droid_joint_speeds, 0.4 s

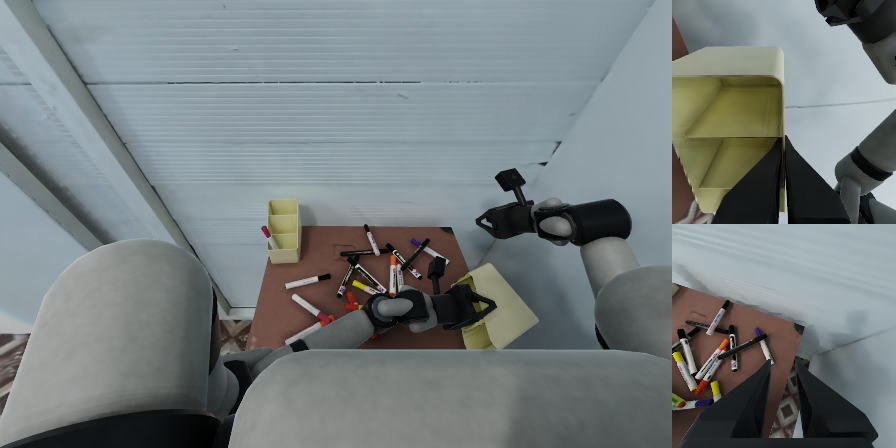R joints 14 38 25 -137 18 68 -35, 514 -312 190, 67 23 -70, 33 -94 0, 29. L joints 2 15 -58 -101 79 24 -3, 313 -261 141, 13 -99 -11, -17 -13 98, 2. Torso joints 679. Base. Camera 63 58 641, 70 0 -72, 0 -100 0

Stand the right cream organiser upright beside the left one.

[0.00, 0.00, 0.00, 0.00, 0.00, 0.00, 0.00, 0.67, -0.28, 0.21, -0.12, -0.42, -0.28, 0.22, 0.24, 1.00, 0.000, 0.000, 0.000, 0.000]
